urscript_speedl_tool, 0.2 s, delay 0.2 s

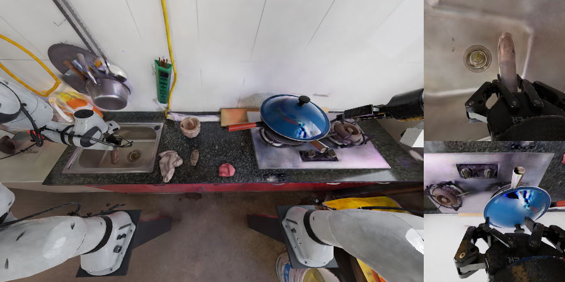R 505 325 289, -1 89 46, -100 -1 -2, 88. L -679 756 396, -25 97 1, -96 -25 -7, 41. Camera 714, 1 87 50, 100 -1 0

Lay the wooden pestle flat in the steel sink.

speedl(in_tool([0.000, 0.000, 0.000, 0.00, 0.00, 0.00]), a=5) # right
rq_move(0) # right
speedl(in_tool([-0.016, 0.016, 0.014, 0.00, 0.00, 0.00]), a=5) # left
rq_move(250) # left
